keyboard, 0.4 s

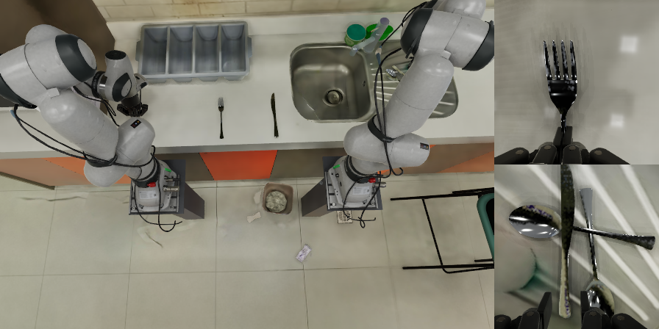R 738 1163 784, 0 100 0, -74 0 -68, 31. L -518 1219 551, -13 96 -27, 99 14 4, 5. Camera 1241, -1 96 26, 100 1 0

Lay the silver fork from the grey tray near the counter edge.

R> d9 f1 w3 x1 L> x4
